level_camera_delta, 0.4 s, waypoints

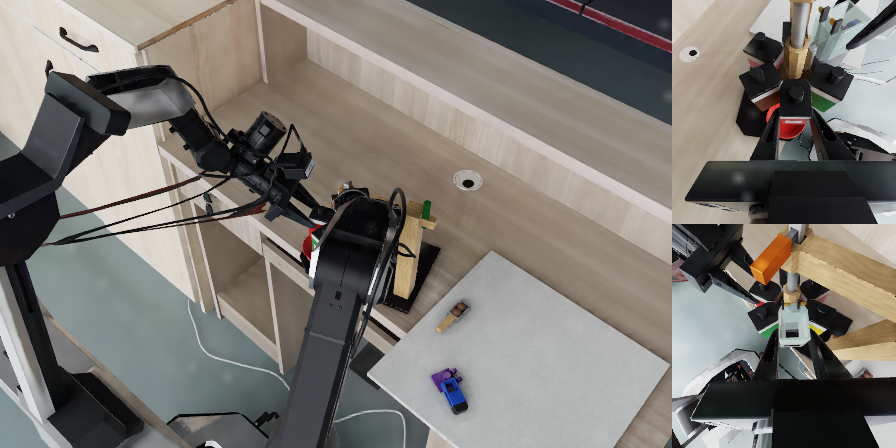R 29 903 754, -14 58 80, 99 0 16, 34. L -40 936 836, 78 57 -27, -32 -2 -95, 34. Camera 1073, 0 75 66, 100 0 0

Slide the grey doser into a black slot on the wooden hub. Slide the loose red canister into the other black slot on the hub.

R500504501500500500466 L500500500500500500466
